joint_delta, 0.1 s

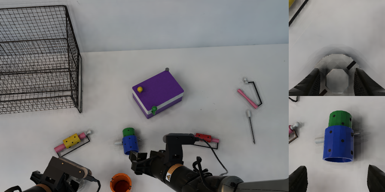R joints 58 95 -27 33 -26 23, 234 -17 68, 56 51 -65, 14 -84 -53, 60. L joints -35 74 -10 0 -2 -7, 187 176 38, 43 -26 -86, -50 -87 1, 32. Camera 10 -6 783, 49 -3 -87, -6 -100 0

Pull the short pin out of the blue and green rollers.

R508515483522497512499 L500500501501500500499
